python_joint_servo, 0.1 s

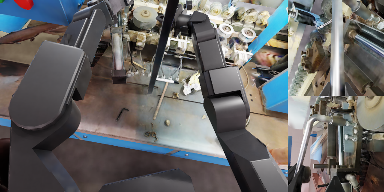R joints -75 6 10 -30 -81 -16 53, 770 -114 349, 66 70 -28, -3 -34 -94, 0. L joints 95 -3 -94 23 34 -23 -23, 803 91 382, 89 -12 -45, -46 -31 -83, 14. Camera 230 88 766, 42 -16 -89, -18 -98 9
right.servo_j([-1.313, 0.100, 0.183, -0.521, -1.413, -0.279, 0.932])
right.gripper.move(0.000)
left.servo_j([1.664, -0.057, -1.647, 0.402, 0.598, -0.394, -0.399])
left.gripper.move(0.014)

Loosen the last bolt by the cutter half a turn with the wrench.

left.servo_j([1.659, -0.059, -1.648, 0.394, 0.599, -0.408, -0.373])
left.gripper.move(0.000)
